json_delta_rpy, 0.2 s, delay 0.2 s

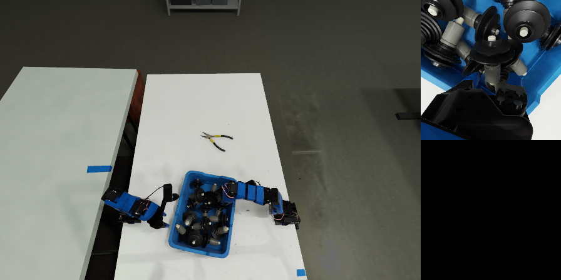R 41 -49 96, 1 18 -98, 89 45 9, 39. L -60 159 136, -16 -43 -89, -86 -38 34, 40. Camera -183 9 954, 50 -2 -86, 1 -100 2

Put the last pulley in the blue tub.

{"right": {"position": {"x": 2.2, "y": -14.2, "z": 5.8}, "rotation": {"roll": 1.3, "pitch": -0.7, "yaw": 0.6}}, "left": {"position": {"x": 0.0, "y": 2.5, "z": -0.1}, "rotation": {"roll": -0.4, "pitch": 0.5, "yaw": 0.2}}}
